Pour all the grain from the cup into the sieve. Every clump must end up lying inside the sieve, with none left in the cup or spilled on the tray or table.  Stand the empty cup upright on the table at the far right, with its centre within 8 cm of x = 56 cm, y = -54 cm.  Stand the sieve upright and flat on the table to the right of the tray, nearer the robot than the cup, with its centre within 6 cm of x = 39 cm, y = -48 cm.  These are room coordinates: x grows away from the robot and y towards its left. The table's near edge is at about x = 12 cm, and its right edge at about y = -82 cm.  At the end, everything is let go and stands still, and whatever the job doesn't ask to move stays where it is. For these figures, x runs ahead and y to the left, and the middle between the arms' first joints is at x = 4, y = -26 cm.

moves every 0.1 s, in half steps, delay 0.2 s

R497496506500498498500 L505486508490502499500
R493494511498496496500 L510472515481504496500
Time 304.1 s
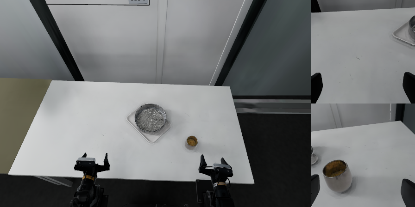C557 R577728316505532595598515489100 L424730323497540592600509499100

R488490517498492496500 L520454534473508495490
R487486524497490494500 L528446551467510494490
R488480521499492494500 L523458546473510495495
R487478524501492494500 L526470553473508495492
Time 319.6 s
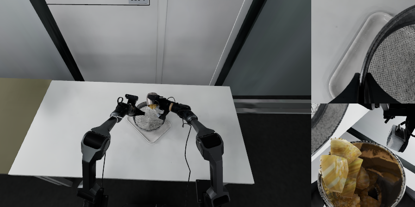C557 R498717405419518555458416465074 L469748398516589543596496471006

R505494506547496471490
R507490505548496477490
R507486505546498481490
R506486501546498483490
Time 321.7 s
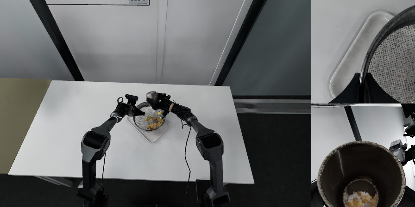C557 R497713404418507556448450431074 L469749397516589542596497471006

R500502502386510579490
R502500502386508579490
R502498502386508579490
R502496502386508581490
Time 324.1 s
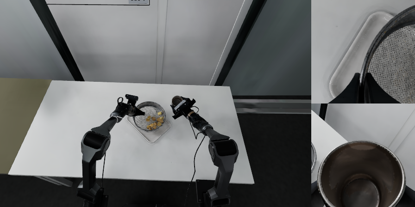C557 R541729404457529586579467551074 L469749397516589543596497471006

R576526500481528514490
R568522500483526512490
R572526500483528512490
R576532500483528512490
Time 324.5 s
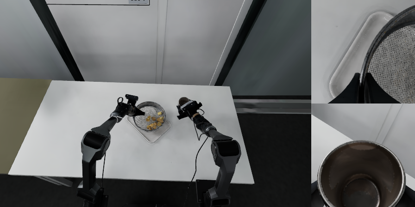C557 R552734403468535588588477541074 L469749397516589543596497471006

R570530498485526512490
R574536498483528512490
R576546498481528514490
R570546498481526512490
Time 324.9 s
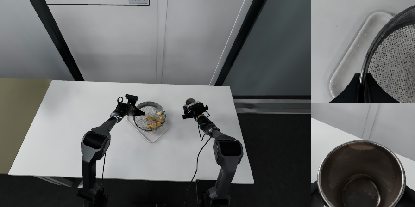C557 R562738403479541589594486529074 L469749397516589543596497471006

R568556497481526512490
R564564497481524512490
R560564497483524512490
R546570497485518508490
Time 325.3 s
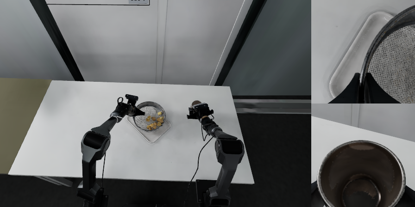C557 R573747402488548587599495516074 L469749397516589543596497471006

R530572499488512503490
R516554502492506501490
R509530505
R505506510504498500526
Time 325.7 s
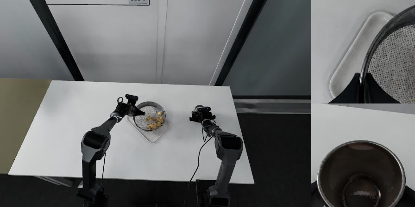C557 R578759400494556582600500507074 L469749397516589543596497471006

R505506506504498498526
R504506504502498498520
R504504504
R505496491
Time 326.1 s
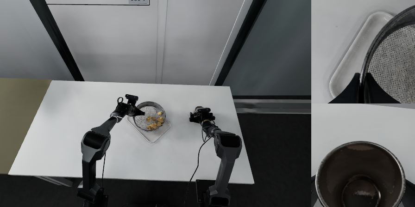C557 R578760401494554584600500508098 L469749397516589543596497471006

R506488481500502498500
R508472463 L513500492
R511460451500504498500 L527500487
R516450442502506498500 L548500477
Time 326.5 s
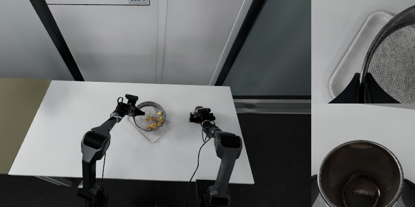C557 R578758398494554584600500507098 L469749397516589543596497471006

R521446437502508498500 L563500469
R521464451500508498500 L548500475
R523468457500508498500 L551502472
R527472455500508498500 L559502469
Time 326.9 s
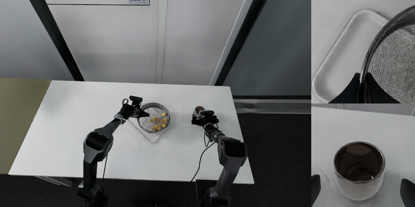C557 R580748390498552585600500503098 L479748393517589542596496471006

R527472453500508498500 L559502469
R531470454502510498500 L568502464
R533470456504510498500 L570504462
R536472458504510498500 L567506464
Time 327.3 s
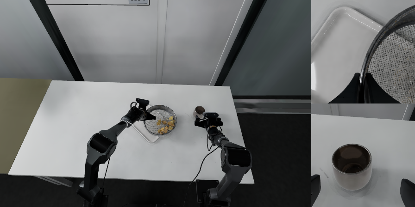C557 R584742383502550587600500498098 L489748389517588543596496471006

R538472460504510498500 L567510464
R538468460506510497500 L568512464
R536470462506510499500 L565512465
R534470464506510499500 L567512464498498504495
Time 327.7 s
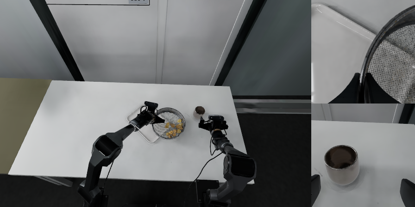C557 R590736377508547588600500491098 L502747383517588543596495471006

R534468464506510497500 L568512464
R532470466506510497500 L565510467
R532472464506510497500 L565512467
R534476464506510497500 L567516466
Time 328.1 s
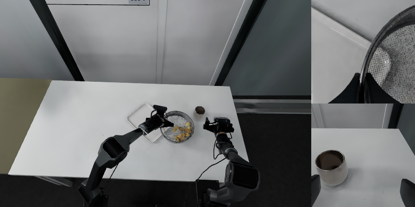C557 R595730372514542590599499485098 L514748377517589543596495472006

R532476464504508500500 L563520467
R527480469504506500500 L555532470
R519484476502504500500 L546540475
R516492480500504498500 L534542482
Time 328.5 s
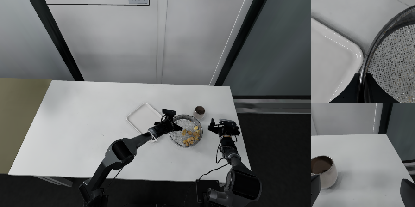C557 R601725367520538591598500479098 L526750371517589543596495471006

R512496483 L527538487
R510500485498502498500 L517530492
R507506487 L508526497
R503508492 L500526500
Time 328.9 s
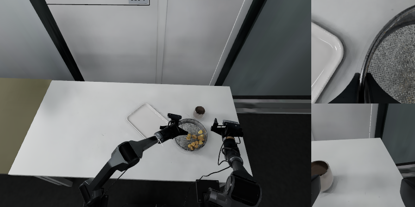C557 R603722365522535591597500477098 L532755368517589542596496472006

R501510494 L498526502
R499510494 L498526502
R499510494 L500526502
R499510494 L498528500
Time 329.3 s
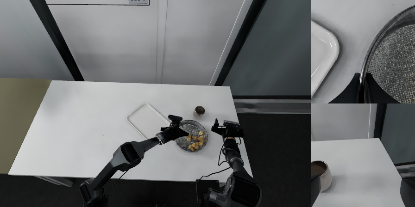C557 R603722364522535591597500476098 L533758368516589543596496473006

R502508496 L496526498500502504525
R502504498 L494526497500504504525
R500502498 L492526497501504506516
L485528496499502508500
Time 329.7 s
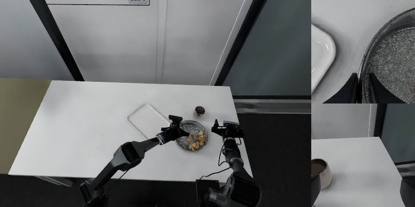C557 R603723363522537590597499477098 L535758368519588544596493473028

L483528496499502510500
L481528494497502512500
L483524496499502510500
L487520495499502508500
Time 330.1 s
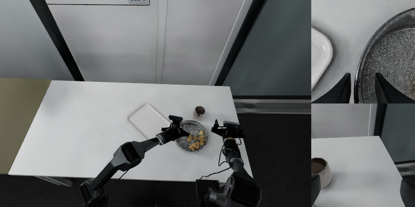C557 R603723363522537590597499477098 L534759368519588544596493472029

L490516497499502506500
L496510498
L498504498
hold
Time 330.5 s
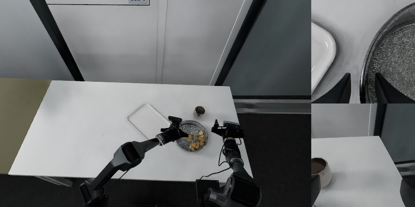C557 R603723363522537590597499477098 L533761368517589543596496472029

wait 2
L500480500
L500460500
L501426494
L509392489504502496500
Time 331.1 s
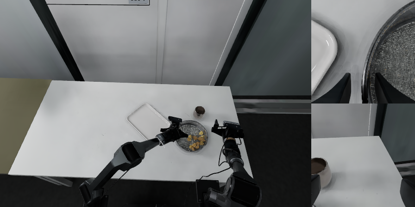C557 R603723363522537590597499477098 L532762368514589543596499471029

L513372474507508491505
L515372458509514491505
L514378444509518491506
L509388435509518491500
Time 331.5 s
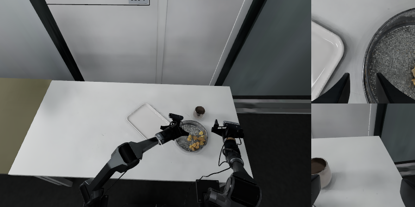C557 R603723363522537590597499477098 L533745365517588545595498468033

L505398435509518493500
L504404441509516493500
L502436466506510495500
L500464486504506498500
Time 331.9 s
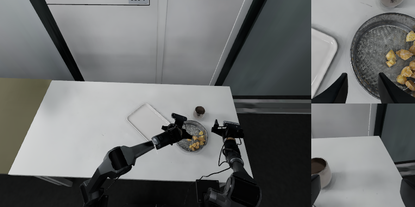C557 R603723363522537590597499477098 L534728354525585546591497458036

L498486498
L500490500
L500488500
L500488500
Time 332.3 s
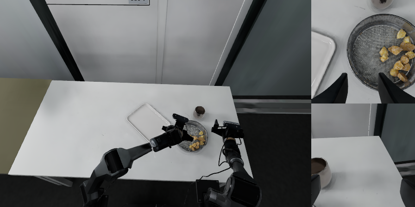C557 R603723363522537590597499477098 L534725353526585547589497455036

L500488500
L500492500
L500496500
hold
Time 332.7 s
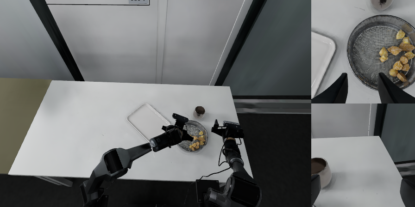C557 R603723363522537590597499477098 L534724353527584547589497455036

hold
hold
hold
hold
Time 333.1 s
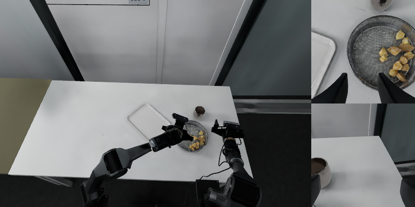C557 R603723363522537590597499477098 L534724353527584547589497455036

hold
hold
hold
hold
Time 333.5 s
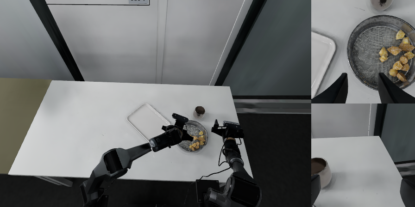C557 R603723363522537590597499477098 L534724353527584547589497455036

hold
hold
hold
hold
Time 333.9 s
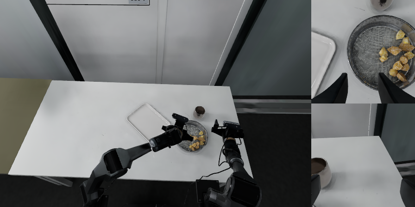C557 R603723363522537590597499477098 L534724353527584547589497455036

done
